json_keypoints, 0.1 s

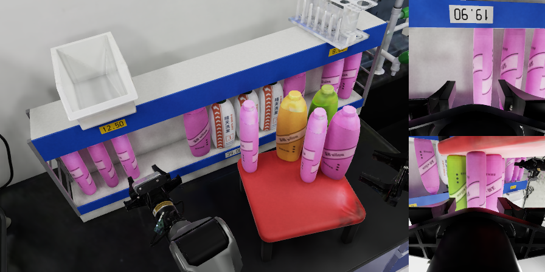R 233 -152 235, 86 51 -2, -51 86 0, 71. L 530 355 173, 99 10 -5, -10 99 0, 62. Camera -99 369 905, 67 -22 -71, -41 -91 -10
{"right": {"points": [129.8, -213.4, 237.6, 256.2, -191.5, 235.0, 210.1, -113.4, 235.0]}, "left": {"points": [410.8, 342.7, 178.8, 525.9, 395.5, 173.2, 534.2, 314.4, 173.1]}}

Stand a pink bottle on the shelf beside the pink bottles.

{"right": {"points": [129.7, -213.4, 237.7, 256.3, -191.8, 234.9, 209.5, -112.8, 234.9]}, "left": {"points": [379.9, 317.0, 183.9, 497.3, 368.8, 177.9, 501.9, 276.8, 178.5]}}
